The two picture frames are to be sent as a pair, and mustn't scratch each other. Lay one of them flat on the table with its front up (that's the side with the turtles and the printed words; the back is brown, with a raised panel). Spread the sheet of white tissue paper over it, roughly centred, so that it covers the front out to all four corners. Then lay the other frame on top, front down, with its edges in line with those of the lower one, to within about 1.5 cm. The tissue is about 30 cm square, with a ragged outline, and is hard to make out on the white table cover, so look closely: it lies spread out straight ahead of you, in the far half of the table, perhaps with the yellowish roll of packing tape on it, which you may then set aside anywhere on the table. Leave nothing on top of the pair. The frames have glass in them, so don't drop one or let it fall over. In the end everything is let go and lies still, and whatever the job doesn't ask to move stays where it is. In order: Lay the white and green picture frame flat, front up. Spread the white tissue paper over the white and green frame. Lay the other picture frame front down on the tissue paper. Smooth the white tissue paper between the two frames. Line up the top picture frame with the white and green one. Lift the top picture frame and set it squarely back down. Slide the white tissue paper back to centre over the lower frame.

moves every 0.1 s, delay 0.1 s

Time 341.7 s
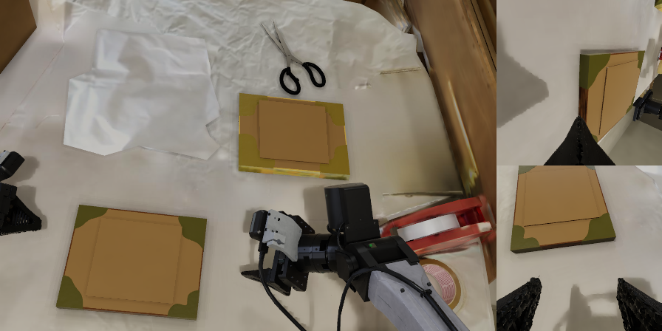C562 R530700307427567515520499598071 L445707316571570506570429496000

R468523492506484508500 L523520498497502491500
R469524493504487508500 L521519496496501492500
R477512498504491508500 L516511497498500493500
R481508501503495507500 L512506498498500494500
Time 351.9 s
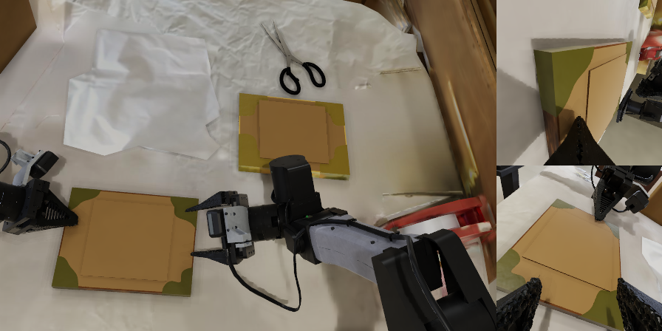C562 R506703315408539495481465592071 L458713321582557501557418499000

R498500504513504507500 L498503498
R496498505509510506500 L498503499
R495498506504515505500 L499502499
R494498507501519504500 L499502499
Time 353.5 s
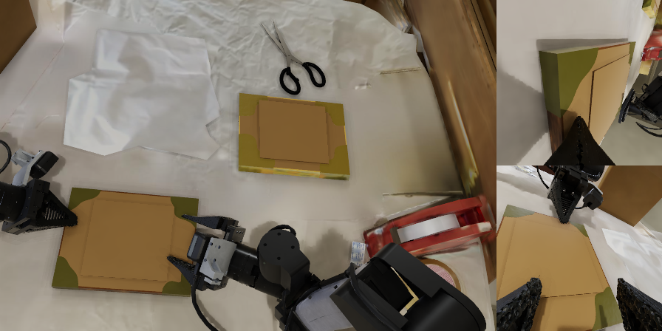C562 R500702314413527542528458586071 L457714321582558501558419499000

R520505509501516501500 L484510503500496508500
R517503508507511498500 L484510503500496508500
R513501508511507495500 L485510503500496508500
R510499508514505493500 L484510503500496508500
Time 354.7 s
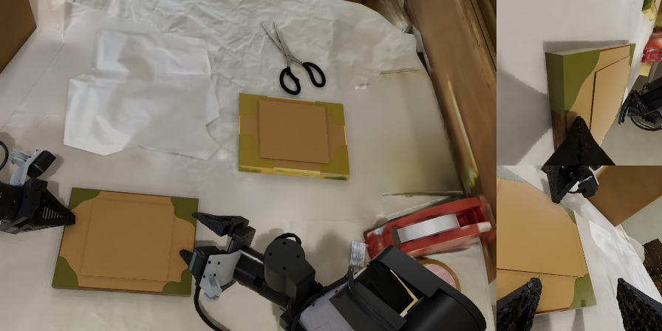C562 R505702316418527551521431569071 L457714321581558502558419499000

R501495503516494491500 L489510502500498508500
R500495503516493492500 L489510502500498508500
R498496503516493492500 L489510502500498508500
R497498501515490492500 L489509502500498508500
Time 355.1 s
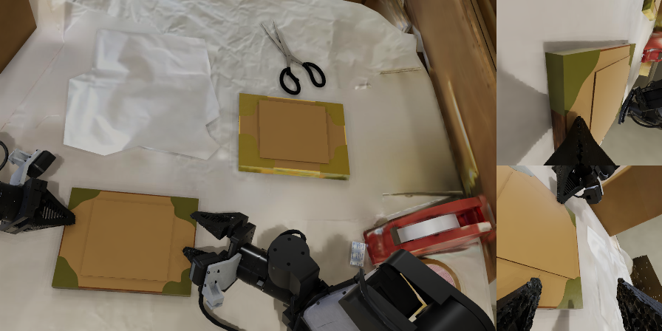C562 R505701317416526548509419559071 L457714321581558502558419499000

R497500499513488491500 L489510502500498508500
R498499500513488492500 L489510502500498508500
R498500499513487492500 L489510502500498508500
R497502498512487492500 L489510502500498508500
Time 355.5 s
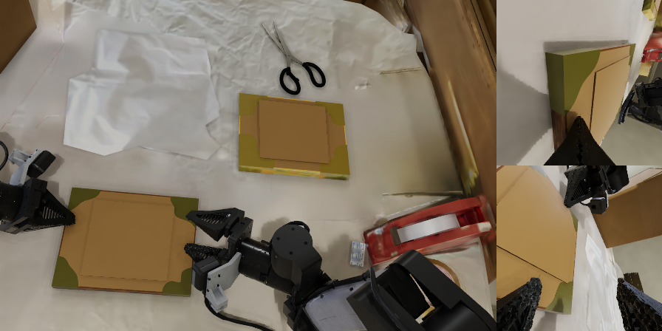C562 R505700317413526541496412547071 L456714321581558502558419499000

R497503498512487492500 L489510502500498508500
R496501498512487493500 L489509502500498508500
R497501499512487493500 L489509502500498508500
R496501499512488493500 L489509502500498508500
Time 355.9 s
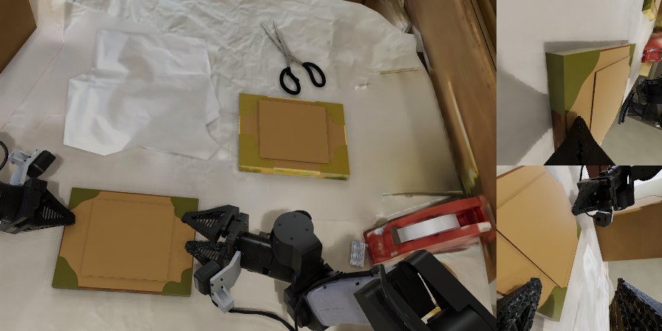C562 R504699316409527532484407534071 L456714321581558502558419499000

R496501499513488493500 L489509502500498508500
R495502498513488493500 L489510502500498508500
R496502498513489493500 L489509501500498508500
R496501500512491494500 L489509502500498508500
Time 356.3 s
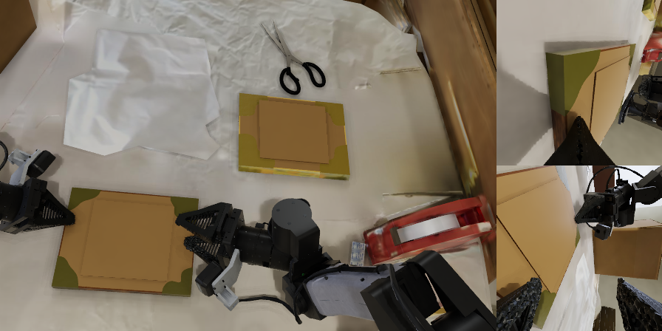C562 R502698316407529524475405519071 L456714321581558502558419499000

R496499501510493495500 L489510501500498508500
R496499503508495496500 L489510501500498508500
R498500503504498497500 L489509501500498508500
R500502502 L489509502500498508500
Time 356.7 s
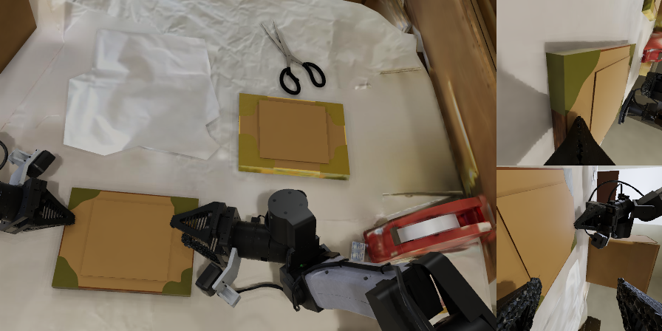C562 R500697316406530519471404506071 L456714321581558502558419499000

R501503502 L489510501500498508500
R500502503 L489509501500498508500
R500502503 L489510501500498508500
R500502503 L489510501500498508500
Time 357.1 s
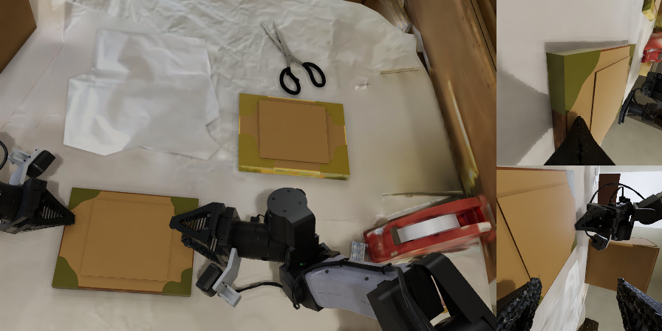C562 R500697316406530518470405504071 L456714321581558502558419499000

R500501503 L489510501500498508500
R500501503 L490509501500498508500
R500501503 L489510501500498508500
R500501503 L490509501500498508500
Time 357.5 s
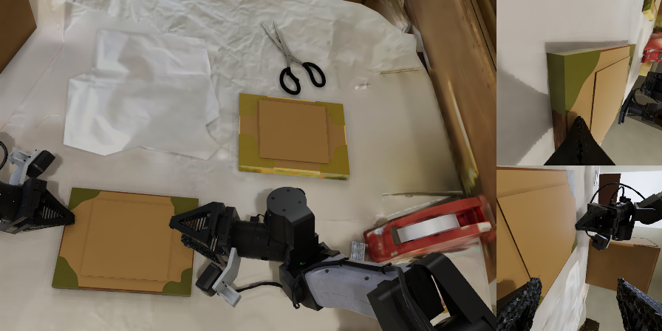C562 R500697316406531518470405504071 L456714321581558502558419499000

R501501503 L490509501500498508500
R501501502 L490509501500498508500
R501501502 L490510501500498508500
L490509501500498508500
L490510501500498508500
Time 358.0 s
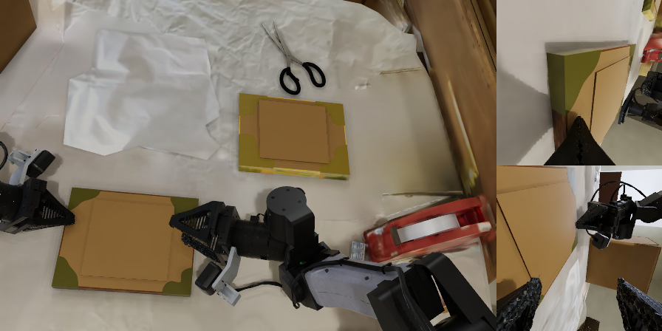C562 R500697317407531519469405505071 L456714321581558502558419499000

L490509501500498508500
L490509501500498508500
R501503499496501500500 L488509501499498509500
R503505498493502499500 L486509500499498510500
R506508497486504498500 L483507500499497512500
R508511497482506497500 L479505500499496513500
